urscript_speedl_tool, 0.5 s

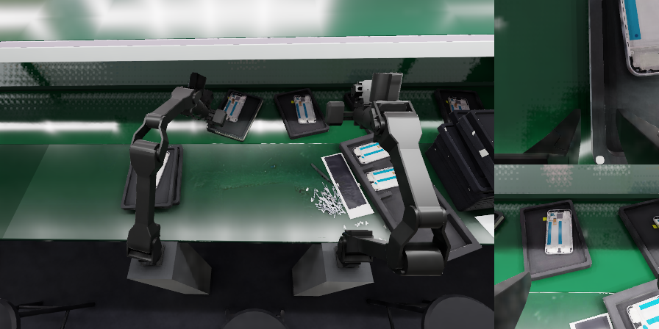R 293 562 509, 2 64 77, 100 -1 -2, 86. L -180 808 699, 17 90 40, 93 -1 -38, 24. Camera 838, -2 86 51, 100 3 0

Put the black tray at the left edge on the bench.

speedl(in_tool([0.000, 0.000, 0.000, 0.00, 0.00, 0.00]), a=5) # right
rq_move(0) # right
speedl(in_tool([-0.010, 0.000, 0.039, 0.00, 0.01, -0.02]), a=5) # left
rq_move(255) # left
